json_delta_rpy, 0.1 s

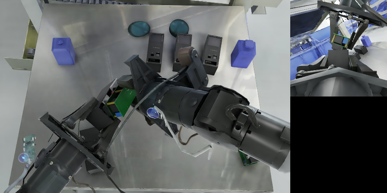R 235 40 199, 47 55 -69, 53 45 72, 34. L 198 93 179, 83 -56 -1, -48 -70 -52, 40. Camera -4 20 712, 41 -1 -91, 1 -100 2

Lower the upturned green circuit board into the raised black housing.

{"right": {"position": {"x": -0.4, "y": -0.2, "z": -0.3}, "rotation": {"roll": -0.7, "pitch": 0.2, "yaw": 0.5}, "grip": 0.00}, "left": {"grip": 0.00}}
